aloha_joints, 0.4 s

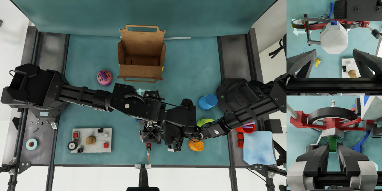R joints 34 10 41 95 -22 -68, -164 -80 52, 1 66 -75, 100 -2 -1, 11. L joints -13 31 -43 0 101 -12, -115 -22 240, -1 -1 -100, -100 3 1, 66. Camera -152 -1 784, 21 0 -98, 0 -100 0
[-0.221, 0.540, -0.758, -0.008, 1.770, -0.203, 0.99, 0.593, 0.179, 0.718, 1.664, -0.385, -1.193, 0.17]

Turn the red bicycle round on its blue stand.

[-0.220, 0.548, -0.756, -0.009, 1.766, -0.200, 1.00, 0.593, 0.179, 0.718, 1.664, -0.385, -1.193, 0.00]
